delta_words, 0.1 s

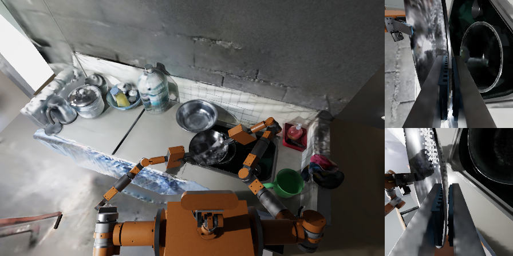R 180 1131 644, -74 67 -7, 67 74 8, 3. L -26 1182 598, 91 28 31, -25 96 -14, 3. Camera 1493, -2 83 56, 100 2 0

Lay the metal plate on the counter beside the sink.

R right 1 tipaway 0 open 40 L left 1 down 2 tipaway 1 tipleft 1 close 3
